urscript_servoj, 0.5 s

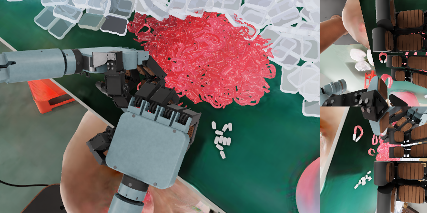R joints 119 -107 11 36 -102 -65 -56, 461 2 90, 39 8 -92, -92 13 -38, 17, tips -71 -79 102, -71 -103 107, -49 -117 107, -14 -82 62, 5 -92 53. L joints -91 -123 -107 87 -28 -44 -156, 456 29 66, -58 -63 -51, 73 -14 -67, 16, tips -67 82 99, -72 115 108, -44 112 100, -12 82 61, 8 92 52. Camera 287 -141 756, 27 20 -94, 62 -79 1
servoj([2.0747, -1.8730, 0.1958, 0.6310, -1.7826, -1.1276, -0.9736]) # right
rq_move(225) # right
set_thumb([-0.071, -0.079, 0.102]) # right
set_index([-0.071, -0.103, 0.107]) # right
set_middle([-0.049, -0.117, 0.107]) # right
set_ring([-0.014, -0.082, 0.062]) # right
set_little([0.005, -0.092, 0.053]) # right
servoj([-1.5895, -2.1419, -1.8601, 1.5219, -0.4944, -0.7642, -2.7146]) # left
rq_move(227) # left
set_thumb([-0.067, 0.082, 0.099]) # left
set_index([-0.072, 0.115, 0.108]) # left
set_middle([-0.044, 0.112, 0.100]) # left
set_ring([-0.012, 0.082, 0.061]) # left
set_little([0.008, 0.092, 0.052]) # left

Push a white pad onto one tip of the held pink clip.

servoj([2.0472, -1.7271, 0.2342, 0.8330, -1.7859, -1.0839, -1.0301]) # right
rq_move(220) # right
set_middle([-0.049, -0.116, 0.106]) # right
rq_move(230) # left
set_thumb([-0.068, 0.082, 0.099]) # left
set_middle([-0.044, 0.111, 0.100]) # left
set_little([0.008, 0.092, 0.053]) # left
